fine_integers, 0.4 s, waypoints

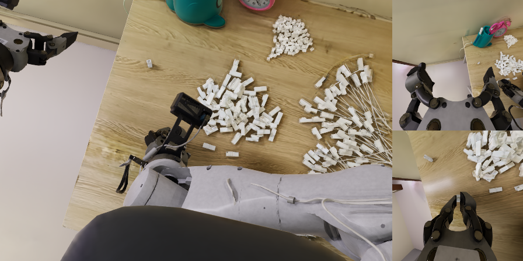R 342 105 49, 58 15 -80, -23 -92 -33, 7. L 435 336 273, 80 -10 -59, -14 -99 -2, 121. Camera 188 11 1041, 17 4 -98, 25 -97 0
34187,10501,4923,-27202,4652,-8402,712,43544,33577,27260,27550,-2117,14023,12060

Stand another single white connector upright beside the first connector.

39676,15810,4351,-26107,-790,-12516,0,43541,33578,27262,27551,-2135,14025,12060
